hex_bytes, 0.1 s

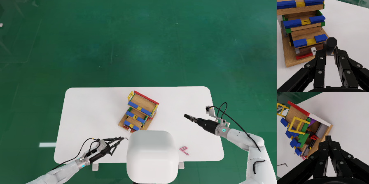R 322 1150 445, -56 60 57, 78 62 12, 0. L -101 1229 312, 76 31 57, 61 -3 -79, 15. Camera 1393, 1 88 47, 100 -1 0

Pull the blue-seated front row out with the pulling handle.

800800800800800800FFF7E58097F07FF7FD6F8FFF
